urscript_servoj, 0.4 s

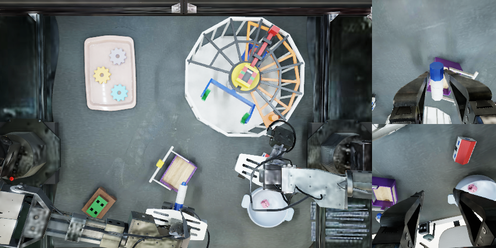R joints 1 -13 37 7 59 110, -38 -182 128, -11 9 -99, -36 -93 -5, 43. L joints -18 25 -10 0 73 85, -138 13 106, 0 -2 -100, 23 97 -2, 22. Camera 113 0 897, -3 -1 -100, 0 -100 1
servoj([0.0098, -0.2252, 0.6503, 0.1290, 1.0348, 1.9140]) # right
rq_move(78) # right
servoj([-0.3142, 0.4421, -0.1694, 0.0064, 1.2706, 1.4773]) # left
rq_move(167) # left

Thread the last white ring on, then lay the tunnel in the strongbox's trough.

servoj([0.0414, -0.3931, 0.8966, 0.0377, 0.9490, 2.1380]) # right
rq_move(76) # right
servoj([-0.2591, 0.3820, -0.0471, 0.0089, 1.2070, 1.7073]) # left
rq_move(255) # left
